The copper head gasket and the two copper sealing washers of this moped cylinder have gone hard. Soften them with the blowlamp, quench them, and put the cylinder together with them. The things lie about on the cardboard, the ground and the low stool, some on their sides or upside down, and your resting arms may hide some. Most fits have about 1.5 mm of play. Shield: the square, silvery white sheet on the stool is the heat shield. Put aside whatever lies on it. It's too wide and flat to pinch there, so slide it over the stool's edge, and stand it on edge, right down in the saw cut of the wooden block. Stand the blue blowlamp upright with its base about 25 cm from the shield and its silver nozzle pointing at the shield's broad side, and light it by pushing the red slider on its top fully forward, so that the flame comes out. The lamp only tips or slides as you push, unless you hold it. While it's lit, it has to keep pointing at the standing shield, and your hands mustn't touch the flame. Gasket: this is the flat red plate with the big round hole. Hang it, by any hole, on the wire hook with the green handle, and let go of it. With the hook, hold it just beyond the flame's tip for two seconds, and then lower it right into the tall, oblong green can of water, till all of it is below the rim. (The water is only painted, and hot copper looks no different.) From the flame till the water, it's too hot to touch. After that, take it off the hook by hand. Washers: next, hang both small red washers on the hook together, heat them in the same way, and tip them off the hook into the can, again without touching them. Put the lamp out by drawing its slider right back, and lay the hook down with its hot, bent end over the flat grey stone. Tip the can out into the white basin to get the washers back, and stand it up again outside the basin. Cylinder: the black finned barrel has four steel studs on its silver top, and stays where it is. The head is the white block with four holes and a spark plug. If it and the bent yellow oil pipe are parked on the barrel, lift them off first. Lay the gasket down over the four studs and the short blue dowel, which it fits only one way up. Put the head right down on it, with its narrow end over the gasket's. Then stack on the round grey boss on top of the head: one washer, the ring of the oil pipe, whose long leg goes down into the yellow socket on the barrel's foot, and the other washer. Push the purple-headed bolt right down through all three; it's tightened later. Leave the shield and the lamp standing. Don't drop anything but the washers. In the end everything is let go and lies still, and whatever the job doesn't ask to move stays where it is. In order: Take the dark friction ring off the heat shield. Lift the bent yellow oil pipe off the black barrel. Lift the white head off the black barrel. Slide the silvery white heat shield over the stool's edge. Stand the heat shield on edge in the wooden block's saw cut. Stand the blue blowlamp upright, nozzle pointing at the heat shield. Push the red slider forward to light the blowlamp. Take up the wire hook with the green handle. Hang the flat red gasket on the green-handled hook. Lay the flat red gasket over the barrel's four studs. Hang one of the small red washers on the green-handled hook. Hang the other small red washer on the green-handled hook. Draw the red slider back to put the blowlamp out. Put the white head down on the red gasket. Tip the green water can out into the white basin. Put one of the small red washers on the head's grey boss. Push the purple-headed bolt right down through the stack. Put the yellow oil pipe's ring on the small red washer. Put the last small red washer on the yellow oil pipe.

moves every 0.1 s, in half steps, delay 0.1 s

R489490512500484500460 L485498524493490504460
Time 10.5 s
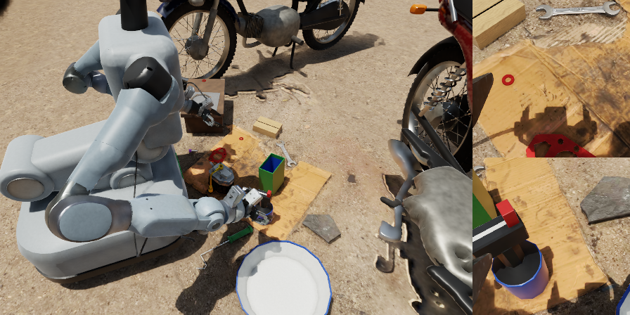C546 R531724405563560549560504420102e418627331 L488722529579558518524498403101e343647503

R479482523500468500460 L470496546486478512460
R478480521499464498460 L463490560484472513460
R475484521499464498460 L465486563486472512460e493492512
R470488524499462498466 L463488565486472512472e494494528
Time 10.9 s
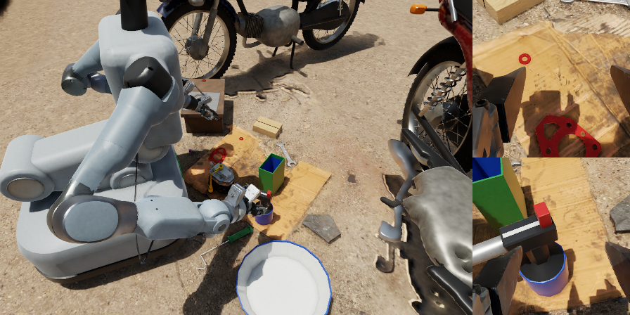C546 R526720411549559564578504437050e425623326 L481722540570568524542489410047e343647500

R471490526499462498478 L466488561486474512485
R473496527497466499491 L464488562484474513500
R474500529497466499500 L466486565486472512500e512516507
R468502535499466498500 L467484570486472512500e513516523
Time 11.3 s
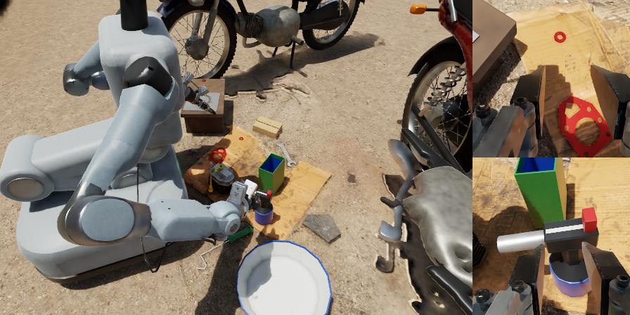C546 R519718418530560574592503460029e435619323 L473721551557577528561483422032e344647503

R465506535499466498500 L466488565487474513500
R462510537500464500500 L468484569487474513500
R463510539502462499500 L466486565486474512500e499484597
R464512540501462497500 L466488568489474512500
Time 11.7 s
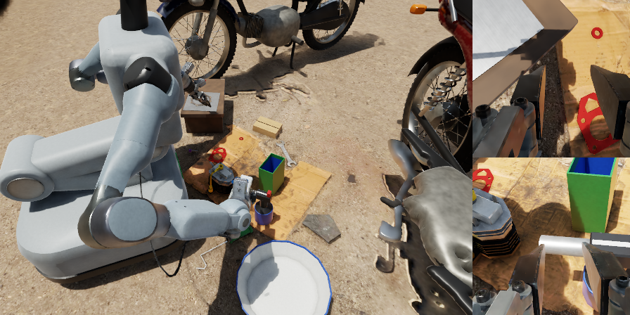C546 R511719426510559580599503485029e446620322 L466719564544586527576480438032e345648514

R466514539499462498500 L462492566487474513500
R466512539500462500500 L464490566485474514500e515496567
R469512540500464500500 L463490572487474513500e515490574
R467516541501464497500 L463490572487472513500
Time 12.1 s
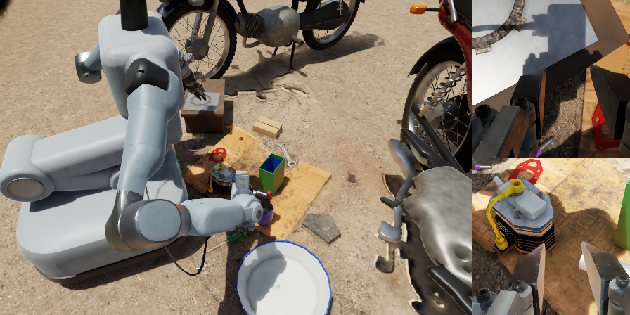C546 R502722433488560579599503513029e455627324 L458718575530593523588482456032e348647528

R466516544501464497500 L459492570485472514500
R468518542502464499500 L465490571486472512500e513464585
R471518540502464499500 L462492570487470513500e507442595
R472524537502464499500 L452494569485472517500
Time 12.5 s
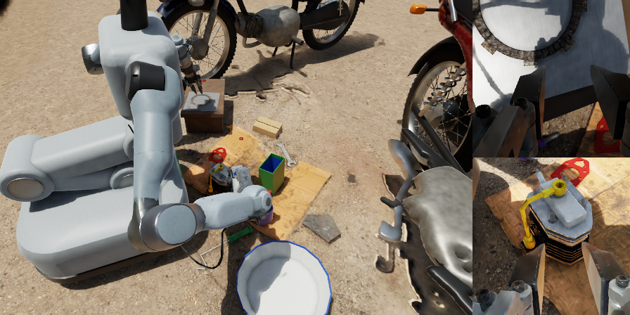C546 R494726441467560573592502540029e461639331 L451716588517597517597487477032e351643542

R474526536502464499500 L456496565484472515500
R479528530500466500500 L464494566487474513500e516446568
R486526526499472498500 L471494555489478509500e510432567
R492522520501478497500 L467496545492484510500
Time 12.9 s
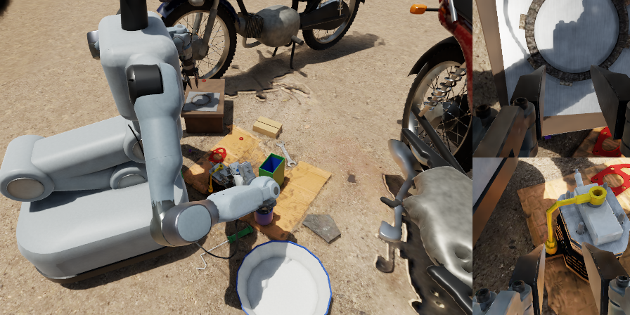C546 R489731447451560563579501561029e468649339 L444714599506600508600494496032e354634555

R495512510502488499500e530506514 L478502524495490508500
R495512508500490500500e533498510 L485500522496492505500e505452533
R492516503497488499500 L488498518493492504500e505440537
R493514507500488500500 L478498524497490507500
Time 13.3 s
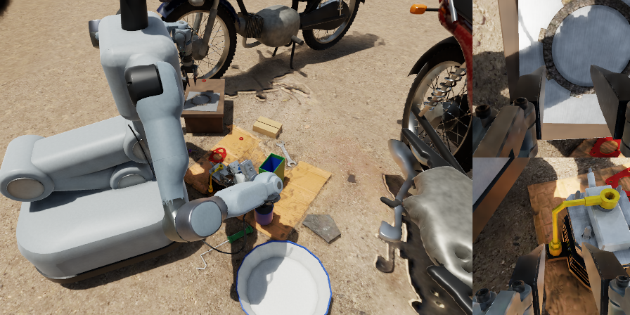C546 R487734449445560558573501568029e473652343 L441714604502600503600498503032e356625562

R494510506500490500500 L483502518496492505500
R497510507500492500500e529496507 L488500515496494505500e507464522
R496508505500492500500e532490505 L491498515498494504500e508460523
R496510501499492498500 L487500516498494504500
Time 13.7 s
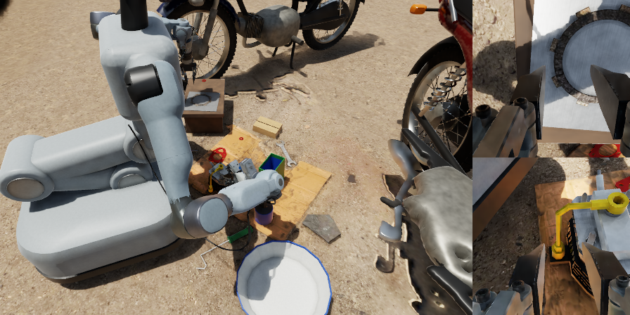C546 R486736451441560555569501573029e477654346 L439714607499600501600501508032e357620566

R497510502500492500500 L487500513497494502500
R497506502 L492500510
Re516490499 L498500504e504484509
Re514488496 Le504484509
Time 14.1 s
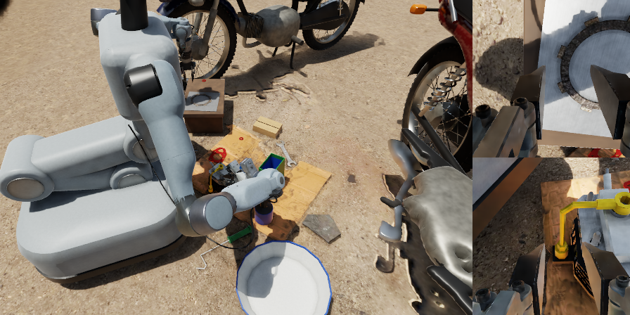C546 R485737451440559553566501575029e480654348 L438714608498600499599502510032e358617568

R501502494
hold
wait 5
R487516516 L502516489500500500495
R473532532501502502500 L504530476500500500495
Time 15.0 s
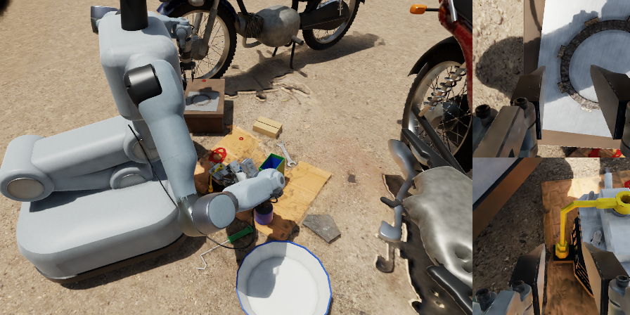C546 R485738451440560553566500575029e481654348 L438715608498600500599502511030e358615568

R461538542501504504500 L503540467
R458542537 L506540465
R456542538e494526528 L504536469
R453540538e494524528 L504528476
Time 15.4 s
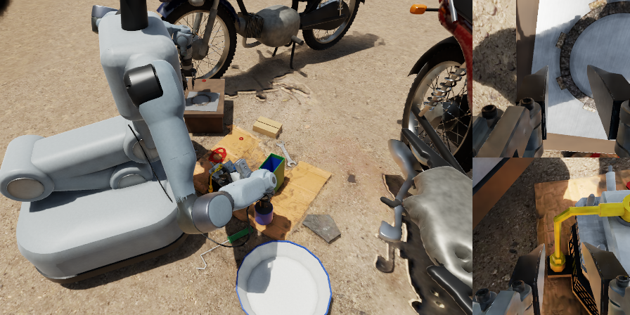C546 R478746460440559554568501573029e479659353 L438723602498600500599502511027e358616569

R459536532 L504522481
R470526527 L505516485
R482514512 L503522493
R492506503 L502528499e508524497
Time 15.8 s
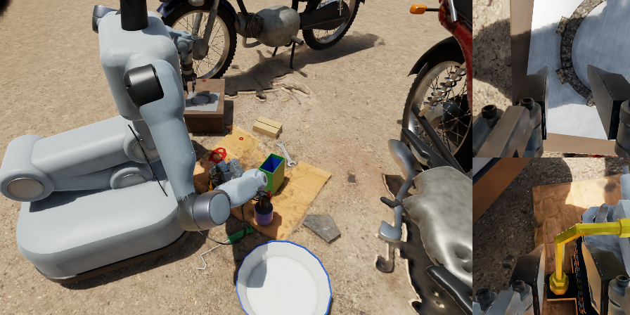C546 R472751465440559554567501574029e478662356 L439727599498600499599502510027e359616569

L498528501e506528494
L501522497
L500516500
L498516501
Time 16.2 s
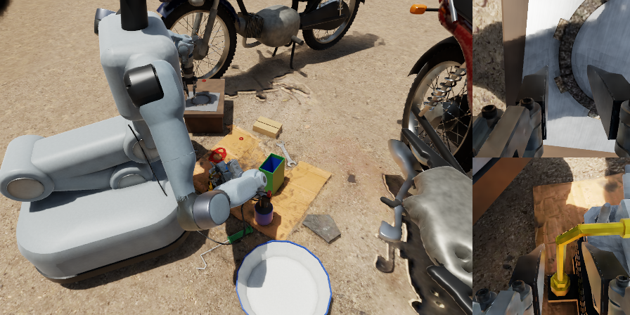C546 R472751465440559554568501574029e477662357 L439731599498600499599502510027e360620569

L498516501e503522493
L499516503e502526492
L501516497
L500508500
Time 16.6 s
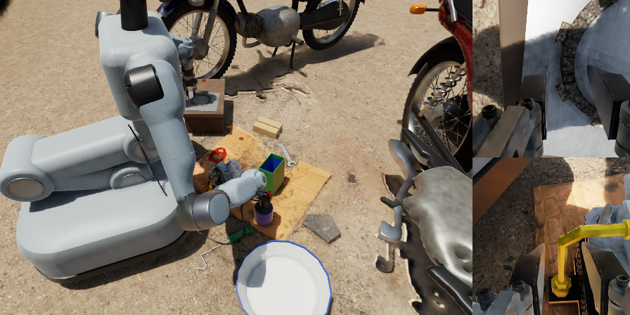C546 R472751465440559554568501574029e477662357 L439734599498600500599502510027e360622568

hold
hold
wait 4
L501506497501500502500
L501512497
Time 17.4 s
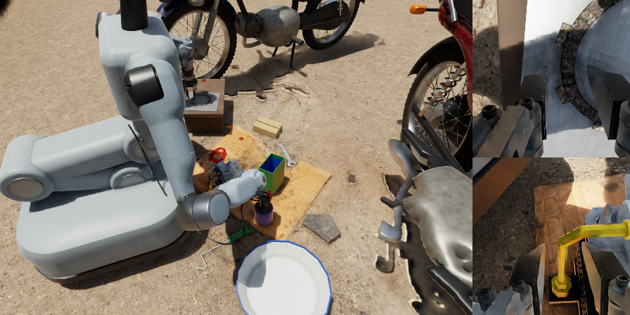C546 R472751465440559554568501574029e477662357 L439735599498600500599502510027e361622568

L502508499
L500500500
L500500500
hold
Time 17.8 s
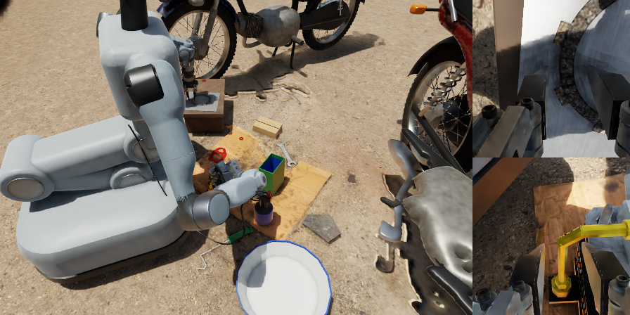C546 R472751465440559554568501574029e477662357 L439736599497600500599503510027e361623568

hold
L500502500
L500506500
R500500500500500500472 L500504500500500500472
R500500500500500500472 L497504499500500500472e498510494
R500500500500500500483 L496502498500500500483e498510494
R501500502500500500495 L497500499500500500491
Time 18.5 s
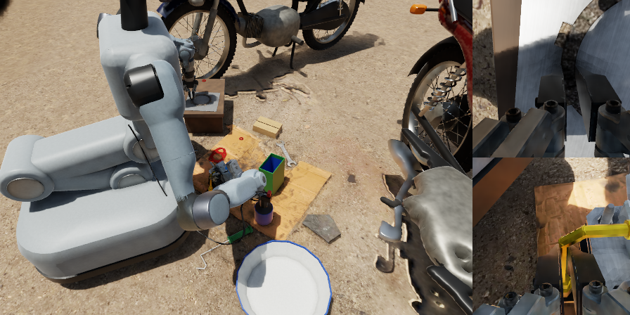C546 R471751465440559554567502574006e477662357 L440736599498600500599502510009e361624568

R501500502500500500495 L496500498500500500491
R501500502500500500495 L496502498498500501491
hold
hold
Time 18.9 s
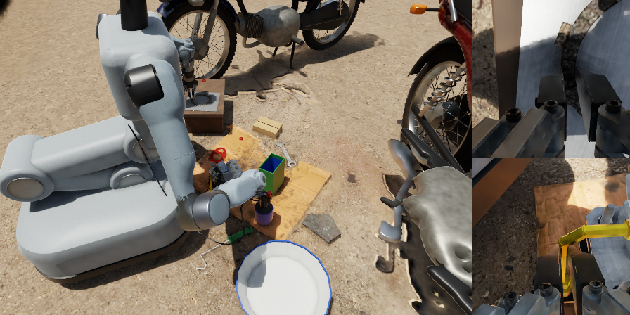C546 R471751465440559554567502574006e477662357 L440736599498600500599502510010e361624568

hold
hold
R503486501
R503472498
R503462498
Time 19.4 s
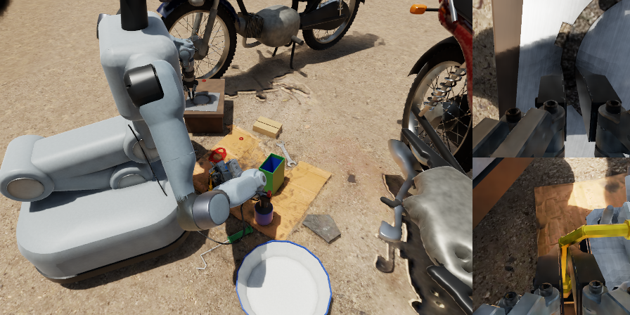C546 R472749465440559554568502574006e477661356 L440736599498600500599502510010e361624568

R503462498
R503450498 L497466499
R504440495 L496430498e478490485
R501446487504496488495 L501416502e475488483
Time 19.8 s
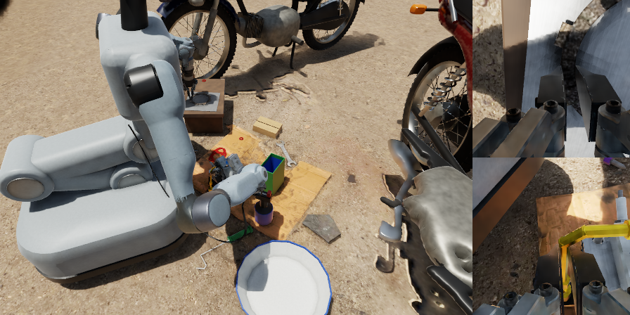C546 R472740464440559554568502573007e478657351 L438730599496600499599504510010e359623567

R497458478506492480495 L500422500
R490462473506490480495 L494424502
R492472484506494487495 L496450501
R492476484506494487495 L497450502e487472499
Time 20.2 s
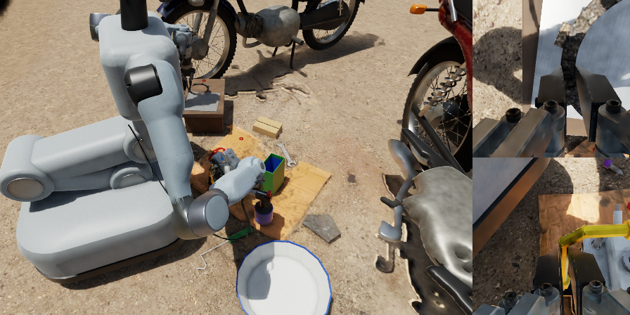C546 R472734460446565553564491576007e477651344 L438716600497600500599503510010e355620564

R493478478507492481495 L491436497e483464499
R492474474507490478495 L491424504
R492480484505494485495 L495450503
R494484480505490482495 L478458503e477472486
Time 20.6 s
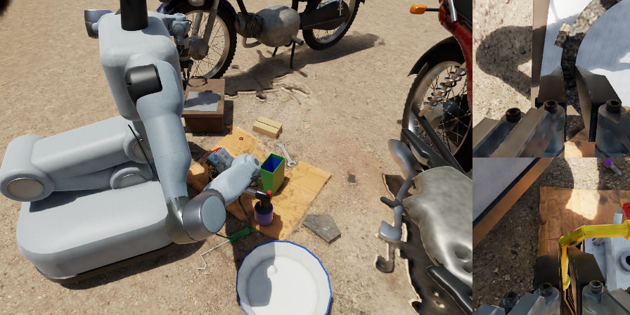C546 R472730455453570553557478579007e476643337 L435703599497600499599503510010e352616562

R497486471507486474495 L457454500e465464475
R497486478504490481495 L464464504
R496490479506488480495 L466486503
R506498472507484471495 L458498501e473466477
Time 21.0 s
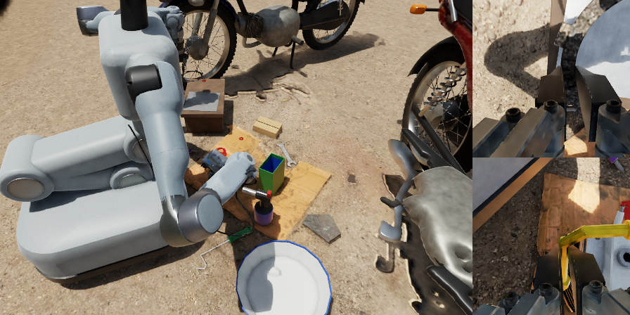C546 R473729451461575553548467582007e475637333 L429698600498600500599502510010e347612558

R505502468506482470495 L440510503e466454470
R506504472506480470495 L430516505
R509506473506480470495 L427526505
R510508475505480471495 L434530505e475462469
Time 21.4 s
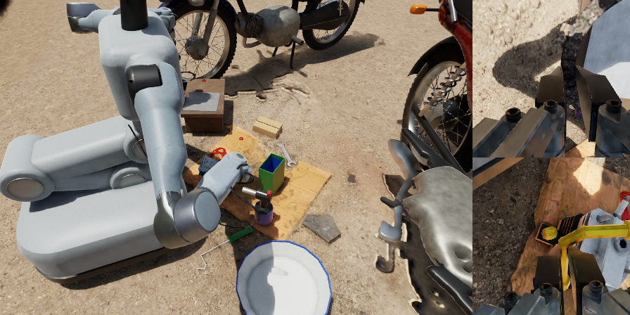C546 R476731445473581552527454585007e474630329 L417701601498600500600502510010e342606553

R509512477505478471495 L437536503e481454479
R510512482505478471495 L430538505
R510516482505478471495 L435544502
R512516485504478473495 L441548501
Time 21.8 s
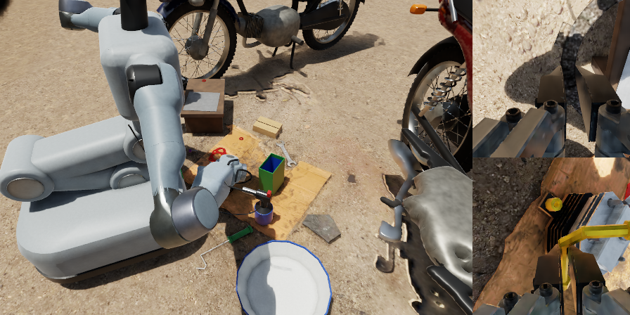C546 R481734441485584552501448585007e474625327 L404709602498600500600502510010e338602548

R515518486504478473495 L446550502e495482492
R519520485503478472495 L449552502e498474501
R519524485502480470495e488502496 L445556500
R521524489502478470495e487506499 L452560500
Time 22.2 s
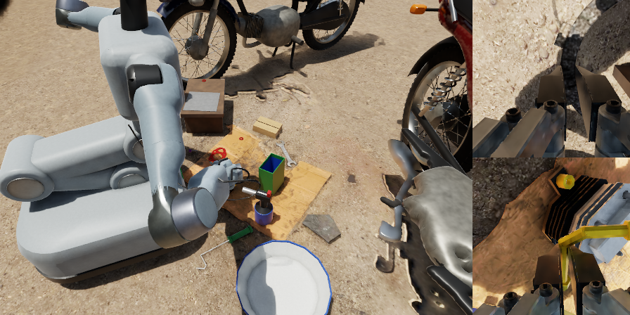C546 R486738439495585553475448582007e473624326 L394720603498600500600502510010e337600547

R523524495503480472495 L464564500e511488521
R528526496503480472495 L471566500e517482534
R522530497503478472495 L471568500
R523532499502478470495 L476572499
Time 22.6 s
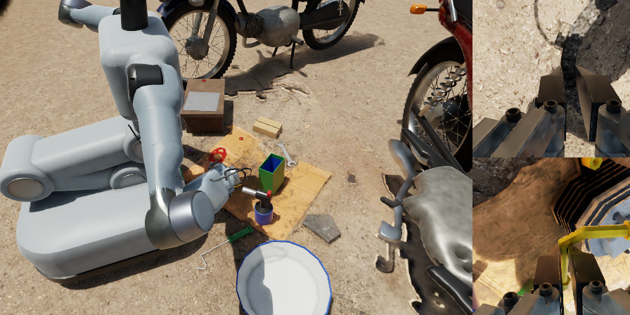C546 R492743439506583555451454574007e472627327 L389733603498600500599502510010e340600552

R525534502502480470495 L487572499e528510539
R526536507503480472495 L490572499e534508545
R525540510502480470495 L486572500
R527544511502482470495 L484572501
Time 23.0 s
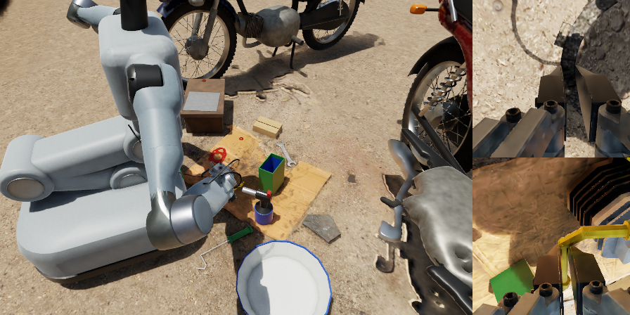C546 R499751441517579559428469562007e470633329 L386750603498600500599502510010e346605559

R523550514502482470495 L489570502
R527554511501480468495 L491572501
R520558508501484476495 L494566502e529538522
R515554505500490486495 L498554504e526532519
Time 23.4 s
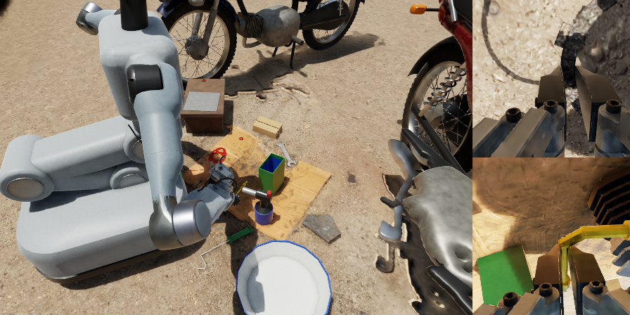C546 R503759444524573563417482552007e469640333 L385763603498600499599502510010e350612562

R511546502500494488495 L498544504
R509526499500496493495 L498526504
R502524496 L501520502
R506524498 L501522502
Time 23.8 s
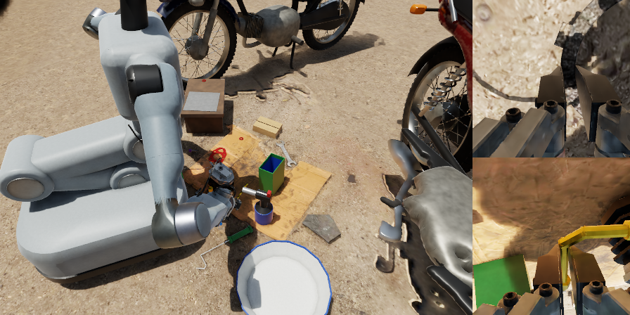C546 R504766444526572564414487550007e469645336 L385769603497600500599503510010e353617563

R503522501 L502522499
R502518499499500498495 L500518500e510508508
R502516499 L500514500e511504510
R500516500 L499514503
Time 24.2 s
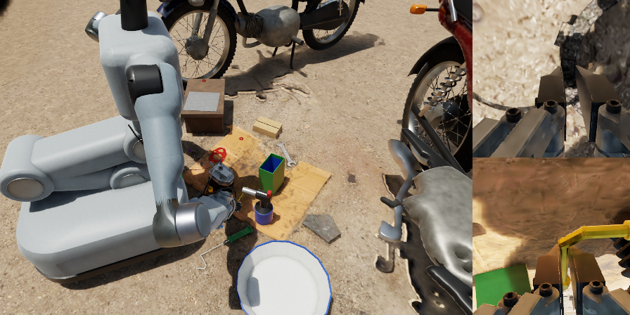C546 R505770445526572564414487550007e468648338 L385773603497600499599503510010e355621563

R503514501 L501514504
R503514501499498498495 L501514502
R503510501 L500508500
R500504500
